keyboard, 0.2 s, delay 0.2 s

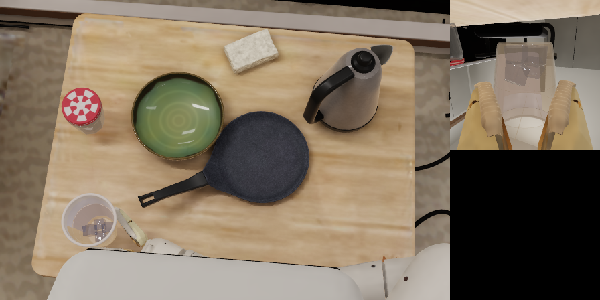R -233 1231 205, -87 16 47, -48 -1 -88, 72. Camera 1333, 0 96 29, 100 0 0

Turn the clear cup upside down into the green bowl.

> r1 x7
